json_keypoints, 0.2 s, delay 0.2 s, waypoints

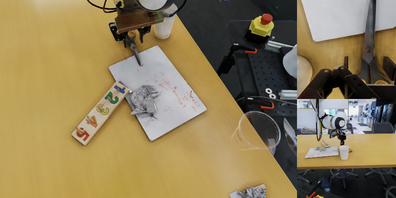R 601 -69 21, -1 1 -100, 93 36 0, 59. Camera 520 427 544, 3 -45 -89, -100 -4 -1
{"arm": {"points": [601.4, -69.5, 141.3, 563.9, -83.0, 21.5, 637.6, -54.3, 21.2]}}

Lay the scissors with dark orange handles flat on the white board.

{"arm": {"points": [606.2, -69.6, 133.1, 568.5, -82.1, 13.3, 642.2, -55.3, 12.9]}}
